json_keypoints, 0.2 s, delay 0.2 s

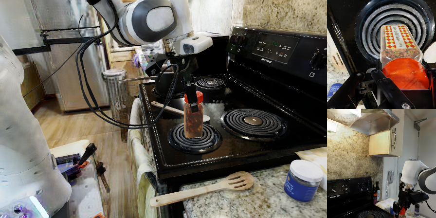R 468 -4 123, 18 -9 -98, 46 89 1, 57. Camera 155 -475 394, 36 82 -45, 90 -43 -6
{"arm": {"points": [446.2, 6.4, 240.2, 450.8, -38.0, 122.4, 485.7, 30.1, 123.0]}}

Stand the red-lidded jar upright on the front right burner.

{"arm": {"points": [448.5, 5.2, 241.2, 462.0, -22.0, 123.6, 479.1, 11.2, 123.8]}}
